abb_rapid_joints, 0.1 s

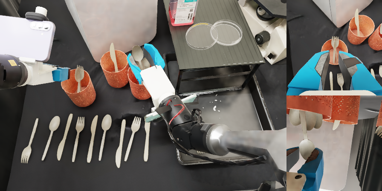R joints 48 94 -33 36 -49 -65, 421 -6 186, 91 37 -18, -38 92 -2, 30. L joints -10 69 -70 2 61 139, 353 200 221, 57 -10 -82, -26 -96 -6, 16. Camera 3 -7 715, 46 -1 -89, -7 -100 -3
T_ROB_R: MoveAbsJ [48.2,94.2,-33.3,35.5,-49.1,-65.2], vmax, fine, tool0;
T_ROB_R: g_MoveTo 29.9;
T_ROB_L: MoveAbsJ [-10.3,69.2,-69.7,2.0,60.5,139.0], vmax, fine, tool0;
T_ROB_L: g_MoveTo 16.2;

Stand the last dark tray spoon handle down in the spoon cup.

T_ROB_R: MoveAbsJ [48.4,102.6,-28.4,29.8,-60.4,-56.0], vmax, fine, tool0;
T_ROB_R: g_MoveTo 23.6;
T_ROB_L: g_MoveTo 16.9;
